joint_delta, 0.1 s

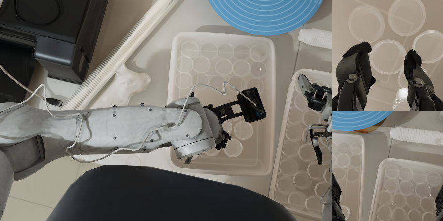R joints -89 -71 99 -128 -67 -2 67, 454 -286 224, 81 12 -58, 15 -99 0, 120. L joints 37 -81 -9 -87 44 14 -62, 339 -106 51, 21 -35 -91, -87 -50 0, 39. Camera 183 -1 1029, 17 3 -98, 20 -98 0

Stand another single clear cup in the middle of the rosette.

L508493507519504495514497
